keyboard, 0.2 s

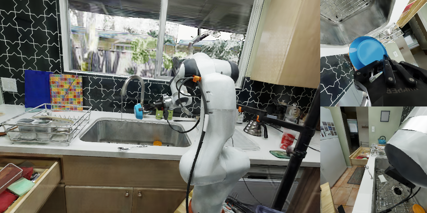R -99 325 994, -95 30 -10, -6 -48 -87, 3. Camera 505, 3 28 96, 99 -10 0

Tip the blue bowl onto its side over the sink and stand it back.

> a4 f4 s2 i3 l7 x3
